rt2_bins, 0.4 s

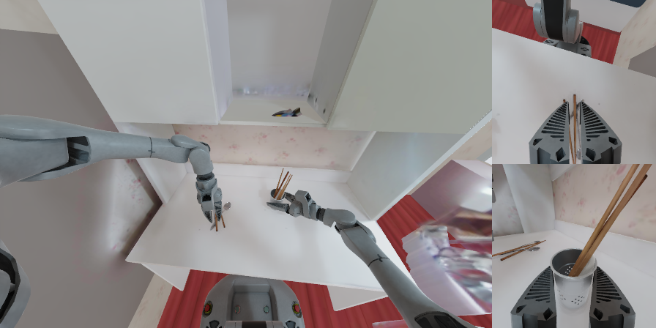R 546 -131 56, 63 68 -37, 73 -68 0, 100. L 400 177 94, -17 -4 -98, -22 98 0, 26. Base. Camera 54 23 699, 78 1 -62, 0 -100 -1

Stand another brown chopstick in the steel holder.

0 128 128 128 128 128 128 52 126 127 124 127 129 130 196 128 128 128
